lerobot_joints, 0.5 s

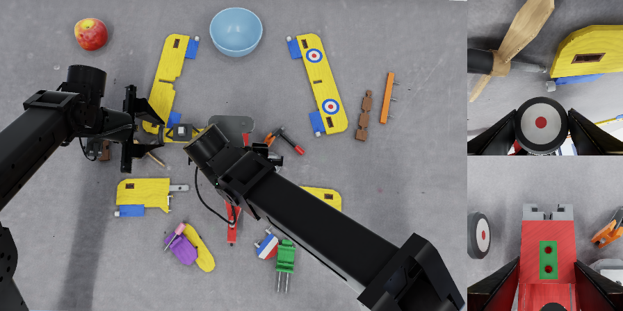R joints 45 120 86 -31 26 41, 400 -12 54, 57 -4 -82, -5 -100 1, 44. L joints -6 122 86 -39 38 -96, 435 147 44, 14 -64 -76, 98 -2 19, 44. Camera 145 -8 766, 32 0 -95, 1 -100 0
{"right_j1.pos": 45.3, "right_j2.pos": 119.7, "right_j3.pos": 86.4, "right_j4.pos": -30.5, "right_j5.pos": 26.2, "right_j6.pos": 40.8, "right_grip.pos": 48, "left_j1.pos": -6.2, "left_j2.pos": 121.9, "left_j3.pos": 86.3, "left_j4.pos": -38.6, "left_j5.pos": 37.5, "left_j6.pos": -96.2, "left_grip.pos": 48}

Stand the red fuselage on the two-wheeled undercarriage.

{"right_j1.pos": 45.5, "right_j2.pos": 117.3, "right_j3.pos": 89.5, "right_j4.pos": -34.9, "right_j5.pos": 26.7, "right_j6.pos": 40.9, "right_grip.pos": 34, "left_j1.pos": -6.2, "left_j2.pos": 121.9, "left_j3.pos": 86.3, "left_j4.pos": -38.6, "left_j5.pos": 37.5, "left_j6.pos": -96.2, "left_grip.pos": 34}
